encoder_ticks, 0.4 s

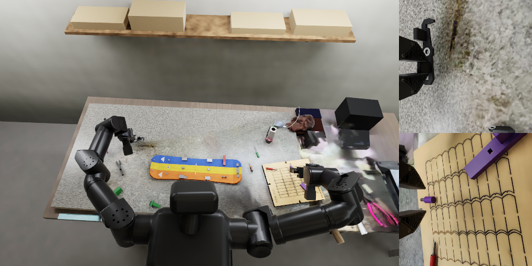R joints 20 -116 23 -98 68 -11 -3, 419 -553 81, 50 2 -87, -2 100 1, 32. L joints -77 45 -77 -47 -65 -56 -37, 592 428 47, 32 11 -94, -32 95 1, 17. Camera -151 -37 1344, 53 2 -85, 5 -100 0
2275,727,2311,932,2819,1928,2015,32,1171,2562,1176,1512,1304,1410,1629,17

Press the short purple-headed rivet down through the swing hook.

2370,755,2221,975,2830,1926,2019,34,1171,2562,1176,1512,1304,1410,1629,0
